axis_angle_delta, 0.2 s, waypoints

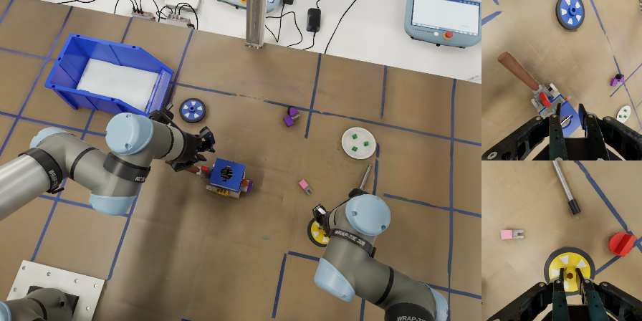R 388 -334 88, 0 0 -100, -64 -77 0, 22. L 506 27 177, 26 -32 -91, 73 -55 41, 31. Camera 256 -122 972, 30 7 -95, 22 -98 0

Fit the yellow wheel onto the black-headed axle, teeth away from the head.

right position: 0.0 0.0 0.0; rotation: -0.26 -0.96 -0.07 0.1; gripper: 0.0
left position: -0.1 0.4 2.9; rotation: -0.09 -0.69 -0.72 24.2; gripper: 3.1
